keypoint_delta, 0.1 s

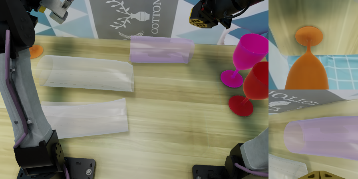R 160 351 464, -51 75 43, 80 59 -7, 0. L -332 377 528, -39 92 6, -12 1 -99, 94. Camera 551, -3 84 55, 100 3 0

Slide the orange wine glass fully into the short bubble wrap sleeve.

R500500500 L481510512483491502483491502
